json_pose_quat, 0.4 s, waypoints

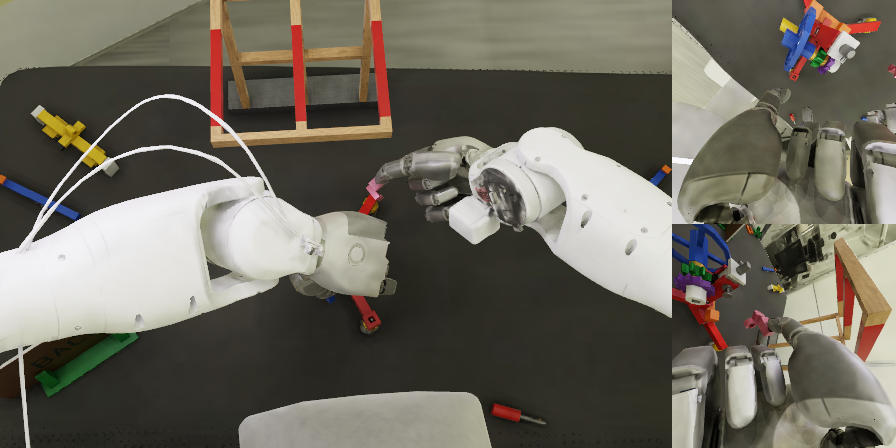R 513 -14 200, -10 93 -35, -30 31 90, 9, tips -44 -83 192, -42 -97 193, -28 -73 100, -8 -77 94, 10 -85 84. L 372 20 203, 16 -2 -99, 20 -98 5, 33, tips -51 72 195, -49 113 193, -28 77 99, -7 79 94, 11 85 83. Camera 170 35 1015, 32 1 -95, 2 -100 0
{"right": {"position": [0.513, -0.014, 0.200], "rotation": [0.043, -0.153, 0.807, 0.568], "gripper": 0.009, "thumb": [-0.044, -0.083, 0.192], "index": [-0.042, -0.097, 0.193], "middle": [-0.028, -0.073, 0.100], "ring": [-0.008, -0.077, 0.094], "little": [0.010, -0.085, 0.084]}, "left": {"position": [0.372, 0.020, 0.203], "rotation": [0.019, 0.991, 0.104, 0.079], "gripper": 0.033, "thumb": [-0.051, 0.072, 0.195], "index": [-0.049, 0.113, 0.193], "middle": [-0.028, 0.077, 0.099], "ring": [-0.007, 0.079, 0.094], "little": [0.011, 0.085, 0.083]}}

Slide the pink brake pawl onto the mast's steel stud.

{"right": {"position": [0.476, 0.018, 0.184], "rotation": [-0.016, -0.006, 0.725, 0.689], "gripper": 0.000, "index": [-0.042, -0.098, 0.193], "middle": [-0.028, -0.073, 0.099]}, "left": {"position": [0.356, 0.012, 0.192], "rotation": [0.053, 0.996, 0.051, 0.054], "gripper": 0.036, "thumb": [-0.050, 0.072, 0.195], "index": [-0.048, 0.112, 0.193]}}
